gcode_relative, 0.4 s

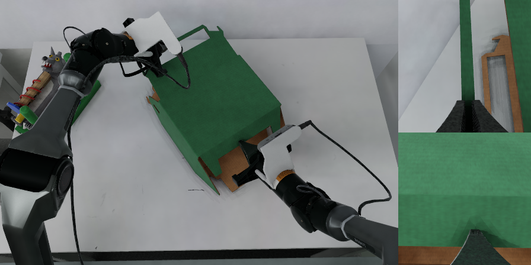R 313 -93 101, 75 51 -41, 56 -83 0, 0. L 538 97 170, 56 -44 -71, -79 -54 -29, 9. Camera 4 -3 850, 42 1 -91, 0 -100 -1

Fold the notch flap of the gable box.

T1 G91 G1 X12.3 Y8.6 Z-2.1 A0.1 B-0.3 C0.1 S0.0
T2 G91 G1 X0.1 Y0.3 Z0.7 A0.0 B0.0 C0.0 S0.0
